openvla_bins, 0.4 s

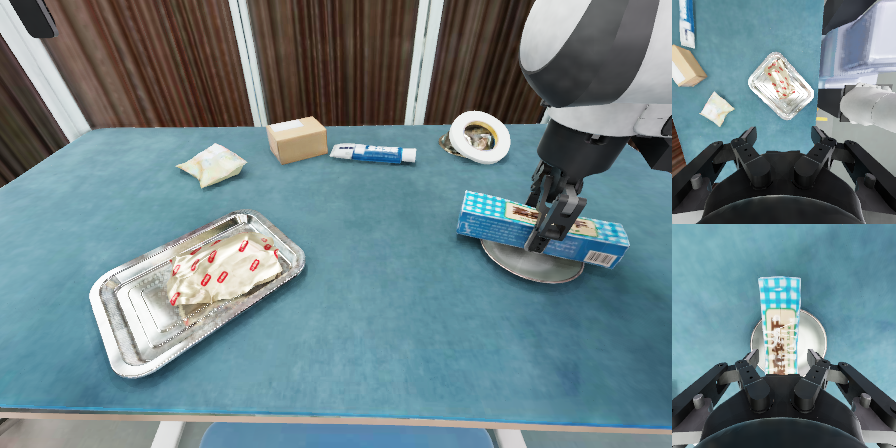R 281 3 427, 2 75 66, -39 62 -68, 75. L -256 -138 224, 3 76 65, -4 65 -76, 85. Camera 335, -3 -75 -66

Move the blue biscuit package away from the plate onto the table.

128 128 128 128 126 127 123 128 128 128 128 128 128 255
